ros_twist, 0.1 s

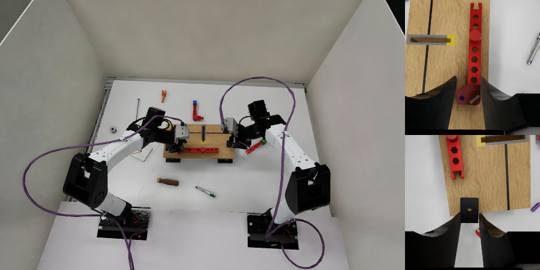R 308 -136 139, 7 65 -75, 100 -7 4, 27. L 295 73 124, 8 -84 -54, -100 -7 -3, 37. Camera -108 -23 984, 47 2 -88, 5 -100 0

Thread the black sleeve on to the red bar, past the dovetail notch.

right_twist: {linear: {x: -0.002, y: -0.008, z: -0.058}, angular: {x: 0.02, y: 0.04, z: -0.05}}
right_gripper: {position: 0.015}
left_twist: {linear: {x: 0.000, y: 0.006, z: -0.004}, angular: {x: 0.03, y: 0.00, z: 0.00}}
left_gripper: {position: 0.036}
